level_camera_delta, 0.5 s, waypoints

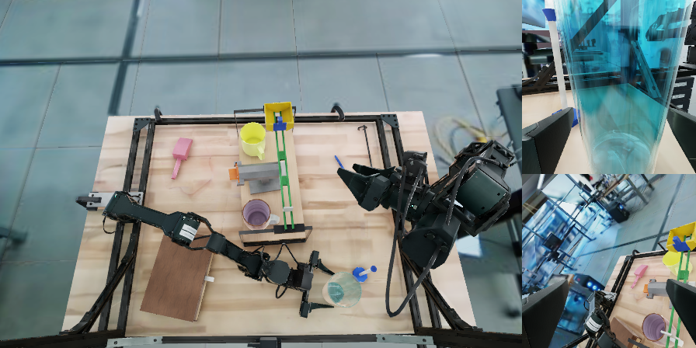R 164 560 251, -76 22 61, 56 70 44, 80. L 191 986 60, 97 1 -25, -25 3 -97, 80. Camera 1036, -2 92 40, 100 2 0

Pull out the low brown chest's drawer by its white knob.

R500500500500500500501 L452485509500501501501
